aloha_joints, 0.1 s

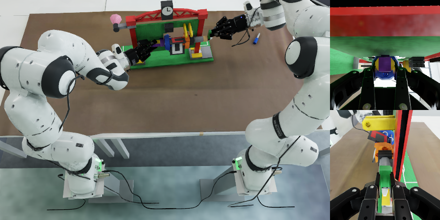R joints -28 20 24 -110 61 99 -127, 573 -222 198, -10 93 -34, 99 11 -1, 17. L joints -12 7 -14 -142 -142 117 73, 537 62 166, 57 -82 -3, 1 -3 100, 34. Camera -249 16 1089, 42 0 -91, -2 -100 -1
[-0.211, 0.127, -0.236, -2.476, -2.478, 2.035, 1.276, 0.39, -0.484, 0.348, 0.414, -1.916, 1.071, 1.730, -2.211, 0.20]

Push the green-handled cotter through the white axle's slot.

[-0.213, 0.134, -0.236, -2.475, -2.481, 2.035, 1.280, 0.54, -0.478, 0.350, 0.409, -1.936, 1.060, 1.761, -2.224, 0.35]
